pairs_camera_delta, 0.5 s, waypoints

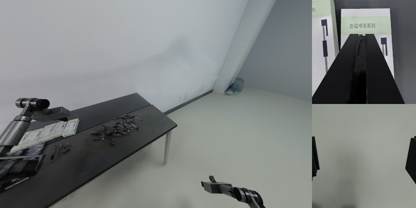R 396 608 662, -2 58 81, 100 2 1, 72. L -718 122 690, -22 43 87, 90 -26 36, 0. Base. Camera 588, -1 -82 -57

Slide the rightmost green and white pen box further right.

L: position x=-2 y=+19 z=+7 rotation rx=+0.0 ry=+0.1 rz=+0.3 | base forward=+0 left=+0 turn_left=+0.0
